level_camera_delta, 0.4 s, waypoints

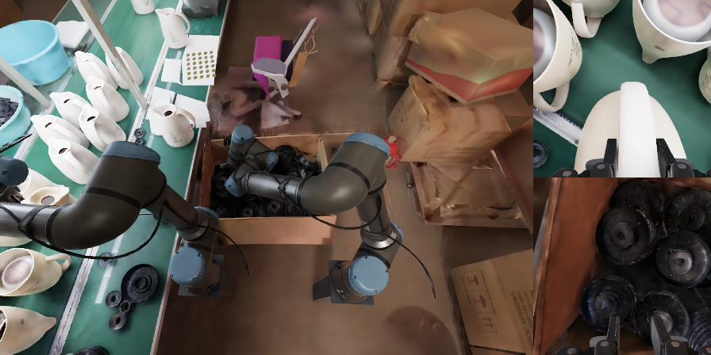R -163 1034 581, -22 97 5, 94 20 27, 30. L -849 814 321, -18 98 -8, -52 -2 85, 35. Camera 1088, -1 88 47, 100 1 0

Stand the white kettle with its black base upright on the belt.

R515523476474529477499 L466533466500504500466
